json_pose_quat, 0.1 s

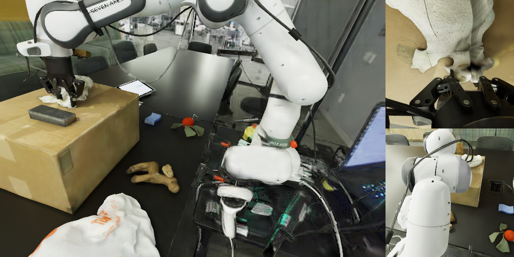R 735 181 285, 2 0 -100, -96 -29 -2, 41. Camera 162 653 629, 18 -83 -53, -95 -29 14
{"arm": {"position": [0.735, 0.181, 0.285], "rotation": [0.005, -0.803, 0.596, -0.011], "gripper": 0.041}}

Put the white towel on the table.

{"arm": {"position": [0.721, 0.174, 0.334], "rotation": [-0.001, -0.802, 0.597, 0.000], "gripper": 0.001}}
